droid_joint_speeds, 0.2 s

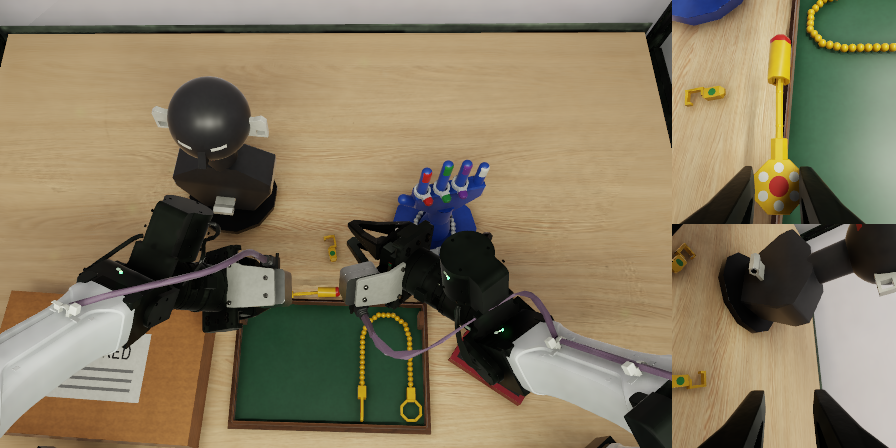R joints 35 87 27 42 -14 -71, 310 -39 137, 61 73 -31, 48 -4 88, 26. L joints -25 87 41 -13 34 55, 253 76 76, 13 -69 -71, -99 -4 -15, 25. Camera 6 -1 871, 40 -1 -92, -1 -100 1

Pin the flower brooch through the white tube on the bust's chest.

[0.00, 0.00, 0.00, 0.00, 0.00, 0.00, 0.72, 0.32, -0.21, -0.10, 0.11, 0.00, 0.49, 0.87]
